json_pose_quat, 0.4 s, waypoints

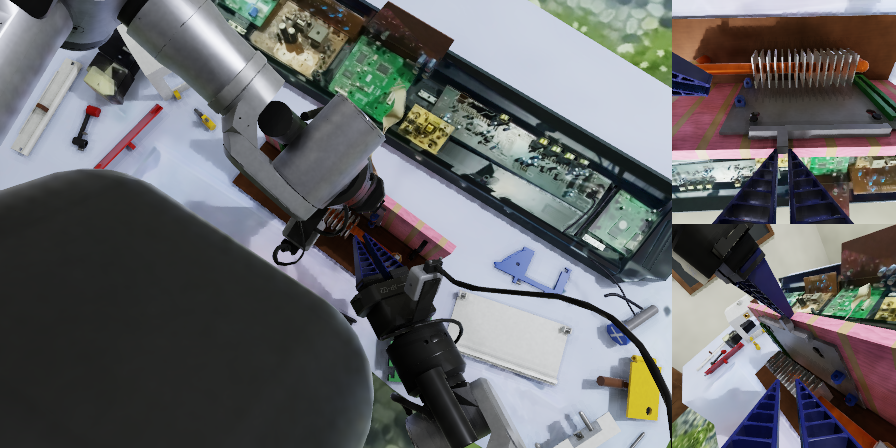R 275 -35 147, 53 82 -20, 68 -55 -47, 16. L 338 26 173, 19 -1 -98, 8 100 1, 11. Camera 145 -71 989, 15 10 -98, 54 -84 0
{"right": {"position": [0.275, -0.035, 0.147], "rotation": [0.432, -0.752, -0.190, -0.460], "gripper": 0.016}, "left": {"position": [0.338, 0.026, 0.173], "rotation": [0.094, 0.041, 0.995, -0.001], "gripper": 0.011}}

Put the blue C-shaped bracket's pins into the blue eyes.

{"right": {"position": [0.275, -0.035, 0.148], "rotation": [0.431, -0.749, -0.194, -0.464]}, "left": {"position": [0.336, 0.025, 0.172], "rotation": [0.090, 0.047, 0.995, -0.003], "gripper": 0.016}}
